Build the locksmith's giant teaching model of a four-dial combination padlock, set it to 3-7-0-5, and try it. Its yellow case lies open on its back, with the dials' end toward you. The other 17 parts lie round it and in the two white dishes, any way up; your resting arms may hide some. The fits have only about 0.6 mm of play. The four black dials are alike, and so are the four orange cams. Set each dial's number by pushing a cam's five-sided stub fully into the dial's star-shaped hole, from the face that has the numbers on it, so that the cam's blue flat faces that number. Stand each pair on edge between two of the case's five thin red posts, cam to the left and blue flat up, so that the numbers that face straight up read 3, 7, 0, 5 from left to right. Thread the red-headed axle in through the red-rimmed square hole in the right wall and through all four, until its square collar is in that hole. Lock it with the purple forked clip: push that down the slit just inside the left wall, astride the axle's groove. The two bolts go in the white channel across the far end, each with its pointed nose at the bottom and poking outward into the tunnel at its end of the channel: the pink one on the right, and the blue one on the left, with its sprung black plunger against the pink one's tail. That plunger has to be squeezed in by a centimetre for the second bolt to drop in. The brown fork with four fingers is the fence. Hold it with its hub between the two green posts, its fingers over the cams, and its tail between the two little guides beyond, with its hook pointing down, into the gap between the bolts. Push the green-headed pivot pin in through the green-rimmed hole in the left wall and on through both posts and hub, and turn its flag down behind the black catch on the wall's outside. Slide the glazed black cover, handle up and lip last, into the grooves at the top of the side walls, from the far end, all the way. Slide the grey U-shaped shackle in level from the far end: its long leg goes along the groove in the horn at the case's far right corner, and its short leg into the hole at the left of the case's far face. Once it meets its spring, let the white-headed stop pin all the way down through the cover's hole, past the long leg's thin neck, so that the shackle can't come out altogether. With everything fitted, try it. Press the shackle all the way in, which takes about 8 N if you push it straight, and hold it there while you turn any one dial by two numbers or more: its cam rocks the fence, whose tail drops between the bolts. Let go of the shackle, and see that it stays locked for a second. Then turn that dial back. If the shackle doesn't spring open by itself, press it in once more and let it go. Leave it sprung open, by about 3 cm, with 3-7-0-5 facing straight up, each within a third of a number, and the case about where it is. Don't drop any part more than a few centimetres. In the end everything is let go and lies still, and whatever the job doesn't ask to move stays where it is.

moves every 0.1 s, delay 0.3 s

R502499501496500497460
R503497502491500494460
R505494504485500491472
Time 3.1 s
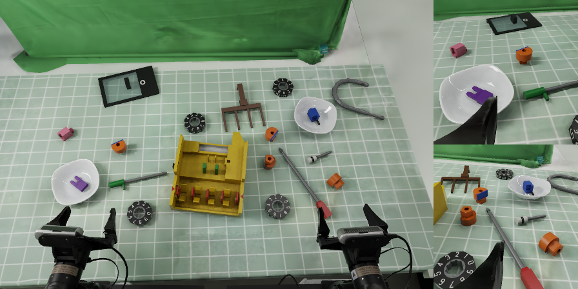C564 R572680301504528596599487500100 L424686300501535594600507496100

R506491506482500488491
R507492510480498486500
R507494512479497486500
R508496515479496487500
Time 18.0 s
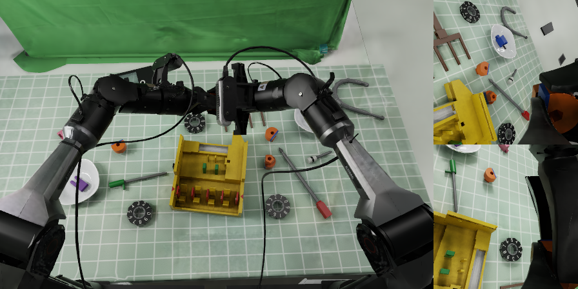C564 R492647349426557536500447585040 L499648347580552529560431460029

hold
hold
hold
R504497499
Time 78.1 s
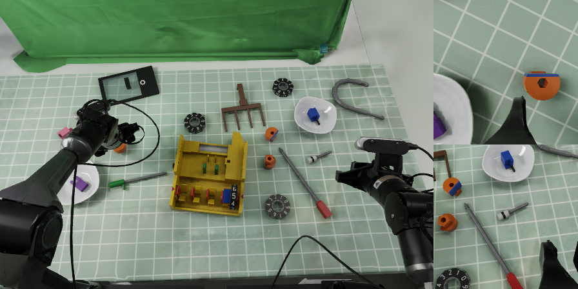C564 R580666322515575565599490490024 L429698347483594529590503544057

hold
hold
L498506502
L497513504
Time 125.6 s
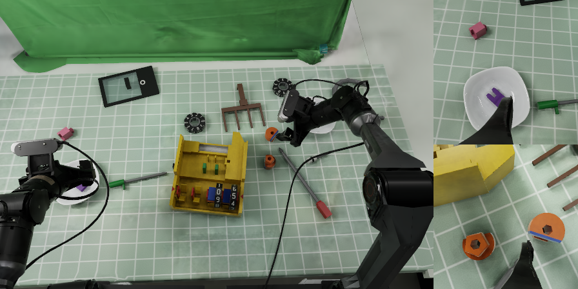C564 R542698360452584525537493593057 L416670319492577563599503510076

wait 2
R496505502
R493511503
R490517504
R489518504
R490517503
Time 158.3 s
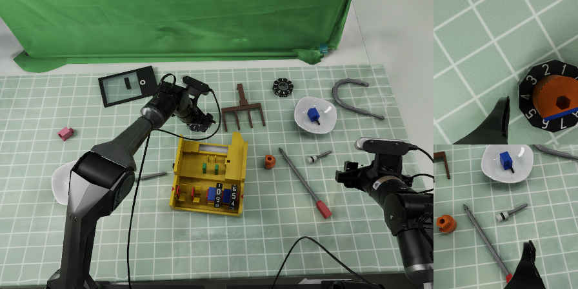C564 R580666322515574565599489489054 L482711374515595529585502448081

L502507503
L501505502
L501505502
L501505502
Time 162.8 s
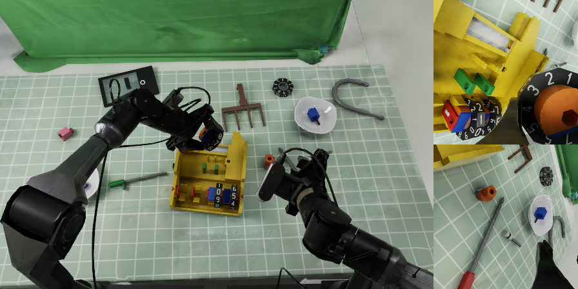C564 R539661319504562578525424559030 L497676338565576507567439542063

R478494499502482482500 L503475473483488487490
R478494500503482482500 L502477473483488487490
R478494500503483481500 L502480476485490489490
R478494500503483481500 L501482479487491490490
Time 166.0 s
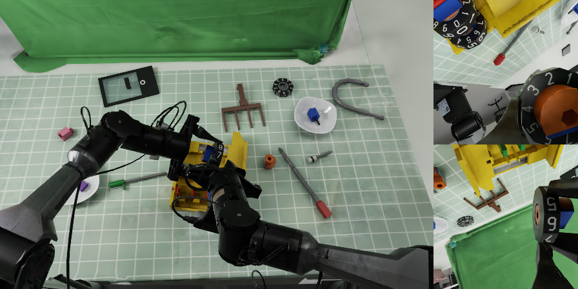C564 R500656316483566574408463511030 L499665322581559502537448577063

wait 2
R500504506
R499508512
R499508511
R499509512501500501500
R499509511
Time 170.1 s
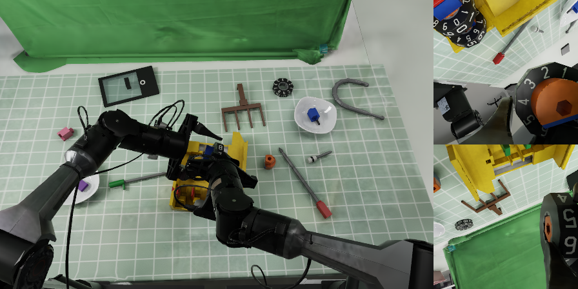C564 R499663323484565574407464512016 L498662322581558502536448578076

L483492499
L491497499
L496501499
L498502500
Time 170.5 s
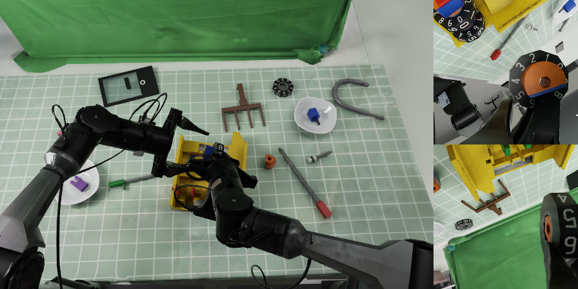C564 R499663323484565574407464512016 L490657322582558503534447577076

L498502500
L498502500
L499502500
hold
hold
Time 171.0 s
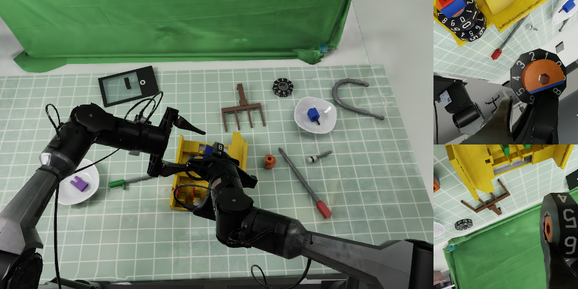C564 R499663323484565574407464511016 L490657321581558503535447577076

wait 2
R497512496496499497490 L493503502504499503500
R493523493493497493490 L486506504508499506500
R489536490489496489490 L478510505512499510500
R486544487487495486490 L473514505514500512500
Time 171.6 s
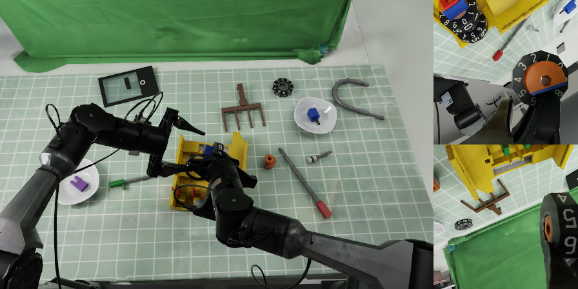C564 R499663323484565574408464512016 L489657321581559503536447577076

R488539488489495488490 L476514504512500511500
R488539487489495488490 L475514504512500511500
R488540487488495487490 L473514504512500512500
R489535488489495488490 L476513504511500511500
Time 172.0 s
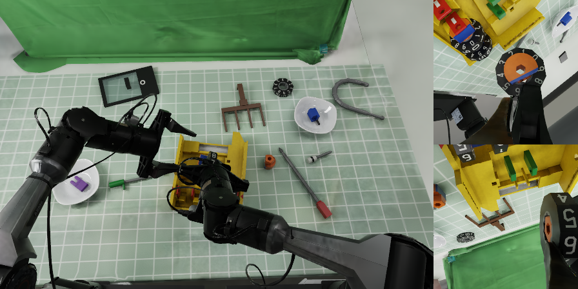C564 R495674320488575565404475511016 L482659322574566511542442569076

R491535487489496488490 L472513504513501513500
R491534487489496489490 L468514504514502515500
R494524490492497492490 L463514503516502517500
R498515492495498495490 L462514503516503518500
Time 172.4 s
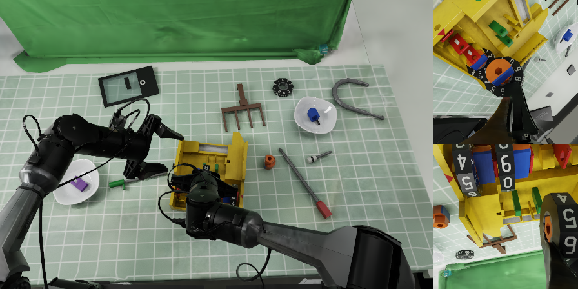C564 R491685317494583556401487509016 L474663323566573519550439562076

R501506495497499497490 L461513502516503519500
R502504496498499497490 L461512502515504519500
R502504496498499497490 L461511502515504520500
R502505496499499497490 L461511501514504520500
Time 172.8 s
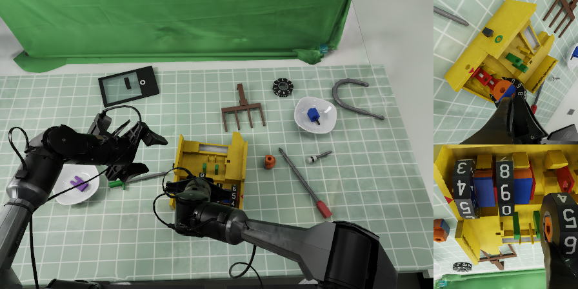C564 R490690315497586551401492507016 L462666323553580530563440549076

R501504497 L461509500514505520500
R501502497 L461508500513505521500
R501501498 L461507499512505521500
L462506498512505521500
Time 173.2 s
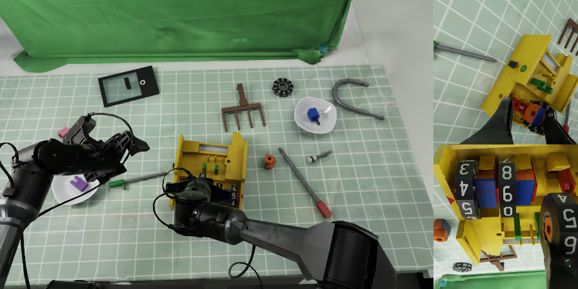C564 R490690315498586550400494507016 L449669323537584540577448537076

L463505497511506522500
L463504497511506522500
L464502497510506522500
L466502497509506521500
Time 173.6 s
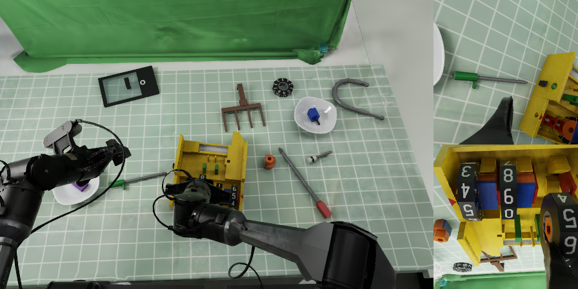C564 R490691314499586550400495507016 L437670322521584549589463526076

L476501498507504516500
L480501498505504514500
L482501498505503512500
L483501498504504512500
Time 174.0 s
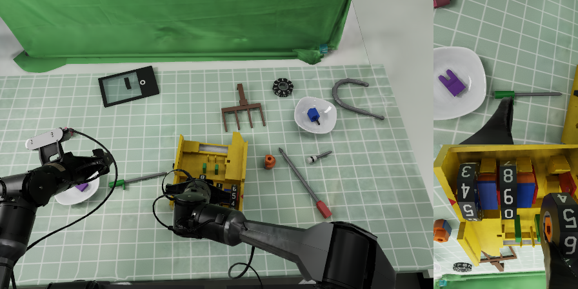C564 R490691314499586550400495507016 L426670321506582556597481517076

L485501499504503510500
L490501500503502507500
L491501500503502507500
L491501500503502507500
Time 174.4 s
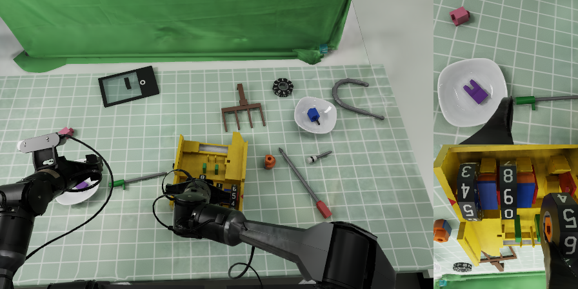C564 R490691314499586550400495507016 L421670320499580559599491513076

L490502500503502507500
L489502499502502508500
L492501500502502506500
L495501501502501504500
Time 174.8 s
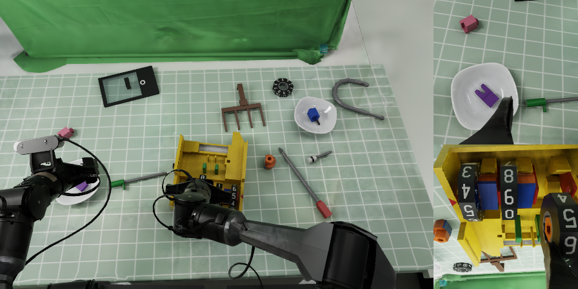C564 R490691314499587550400495507016 L418670319495579561599497512076

L497502501
L498502502
L499502502
L499502502
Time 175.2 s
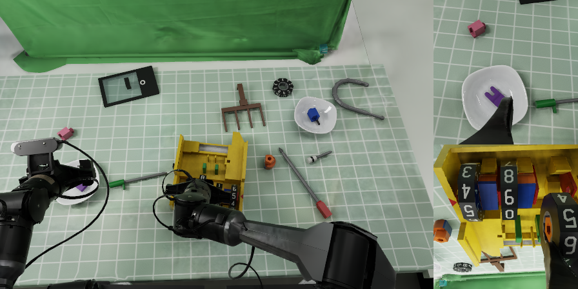C564 R490691314499587550400495507016 L416669319492578562599502510076

L499502501
hold
hold
hold
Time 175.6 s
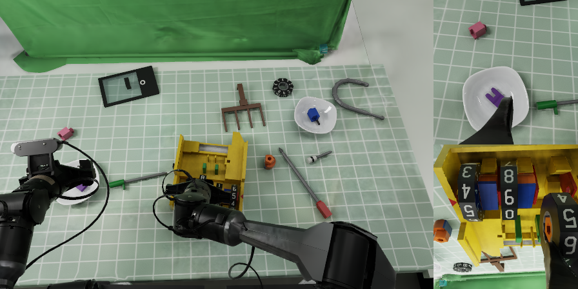C564 R490691314499587550400495507016 L416670319492577563599502510076

hold
R499502501
R498504501
R498507500
R498509500
R501509501
R503507501
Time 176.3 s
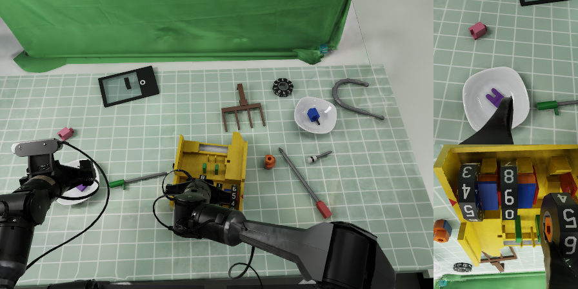C564 R490691314499587550400495507016 L416670319492577563599502510076

R501505502
R500505502
R500507502
R500508502
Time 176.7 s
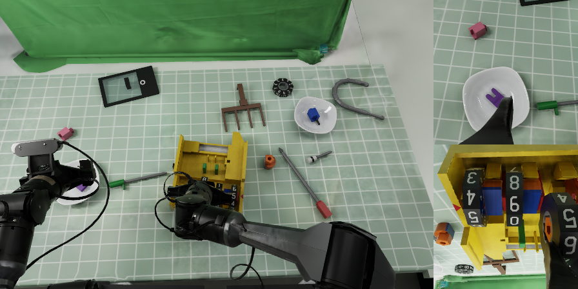C564 R491692314500587550400496507016 L416670319492577563599502510076

R500508502
R500509503
R498508503
R497507503
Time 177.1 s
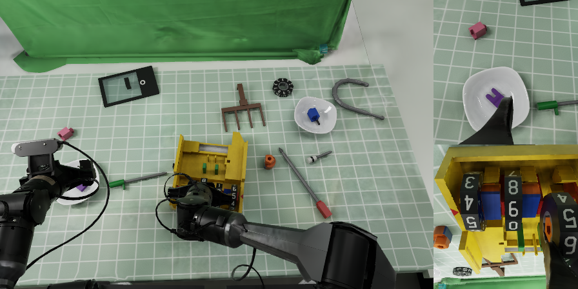C564 R491694313498587550400495506016 L416670319492577563599502510076

R497508503
R496508503
R497509503
R498510503
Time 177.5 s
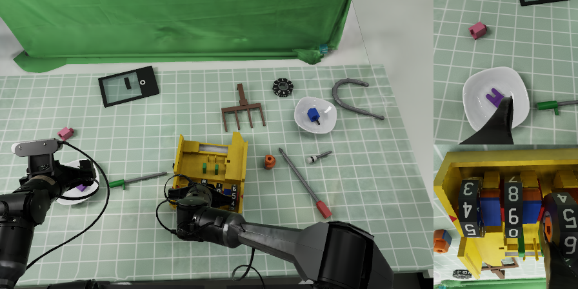C564 R491696313499587549400495506016 L416670319492577563599502510076

R498510502
R498510502
R498511502
R498511502
